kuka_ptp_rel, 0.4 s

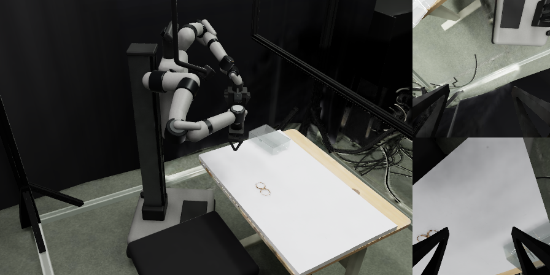R joints -4 73 -6 -142 -23 -49 -92, 347 -178 127, -1 2 -100, 2 100 2, 89. L joints -54 73 -74 -141 -6 58 -59, 350 181 127, -1 0 -100, -100 -1 1, 89. Torso joints 560. Base. Camera 313 -1737 1220, -5 82 -56, 100 7 0

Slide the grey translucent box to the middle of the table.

R: GRIP(89.0)
L: GRIP(89.9)
SET_base({forward 19.5, left -3.6, turn_left 0.49})
